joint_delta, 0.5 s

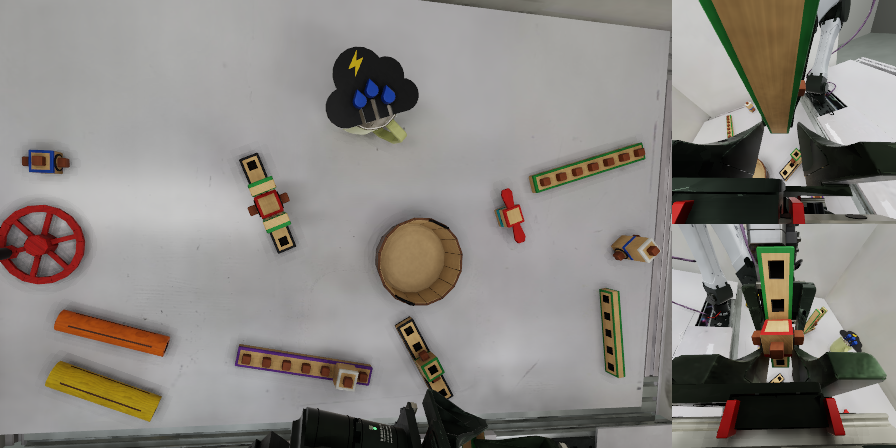R joints 41 46 38 4 -38 -20, 170 -36 282, 20 98 -7, 94 -17 29, 31. L joints -40 77 36 56 64 5, 177 -29 258, -22 -97 9, -94 19 -29, 50. Camera 449 208 702, -5 -17 -98, 4 -99 16

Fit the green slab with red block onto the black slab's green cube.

R500500500500500500488 L497514502501494516501
